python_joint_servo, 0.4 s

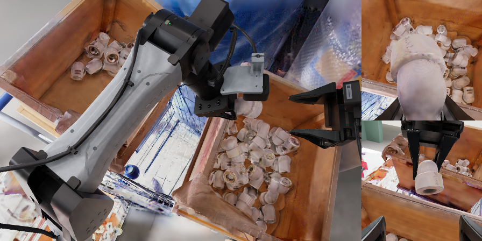R joints 35 85 53 19 -46 -18, 277 -57 255, 14 98 -16, 98 -12 14, 67. L joints -37 116 123 -78 32 55, 302 65 237, -9 -59 -80, -99 13 1, 32. Camera 62 178 704, 42 -1 -91, -1 -100 1
right.servo_j([0.607, 1.487, 0.927, 0.335, -0.807, -0.308])
right.gripper.move(0.067)
left.servo_j([-0.641, 2.028, 2.148, -1.360, 0.557, 0.967])
left.gripper.move(0.032)

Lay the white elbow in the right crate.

right.servo_j([0.603, 1.534, 0.925, 0.451, -0.830, -0.322])
right.gripper.move(0.068)
left.servo_j([-0.663, 2.039, 2.160, -1.276, 0.658, 0.934])
left.gripper.move(0.021)
